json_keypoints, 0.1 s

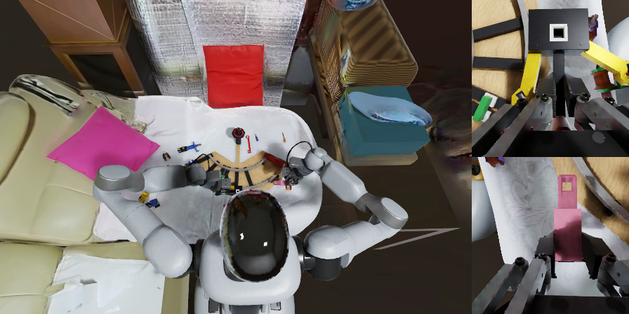R 421 -246 143, 0 28 -96, 99 -13 -4, 28. L 374 66 146, 1 -50 -86, -100 -1 -1, 12. Camera -80 34 1396, 47 -1 -88, -2 -100 -1
{"right": {"points": [420.7, -280.2, 258.1, 397.0, -243.0, 144.0, 444.4, -249.3, 142.1]}, "left": {"points": [373.0, 126.7, 250.1, 358.2, 66.2, 146.3, 390.2, 66.5, 146.5]}}

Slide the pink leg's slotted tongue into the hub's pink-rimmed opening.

{"right": {"points": [410.4, -251.0, 261.6, 400.3, -209.9, 148.9, 420.2, -211.8, 148.2]}, "left": {"points": [373.9, 130.0, 248.6, 363.8, 70.2, 144.6, 383.8, 70.1, 144.7]}}
